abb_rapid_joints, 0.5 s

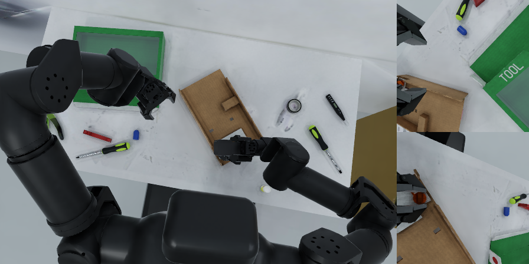R joints -29 -48 67 -131 -1 52 46, 253 -36 71, -7 50 -86, 99 17 2, 22. L joints 44 158 11 -116 -137 10 28, 343 184 174, -16 -19 -97, 77 -64 0, 75. Camera 153 29 1191, 13 3 -99, 17 -98 0
T_ROB_R: MoveAbsJ [-29.0,-47.8,67.3,-130.9,-0.7,51.6,46.5], vmax, fine, tool0;
T_ROB_R: g_MoveTo 22.3;
T_ROB_L: MoveAbsJ [44.3,157.5,10.6,-116.3,-137.5,9.9,28.1], vmax, fine, tool0;
T_ROB_L: g_MoveTo 75.4;

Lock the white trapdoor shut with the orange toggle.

T_ROB_R: MoveAbsJ [-2.8,-35.5,46.3,-142.2,-5.8,80.0,19.5], vmax, fine, tool0;
T_ROB_R: g_MoveTo 0.0;
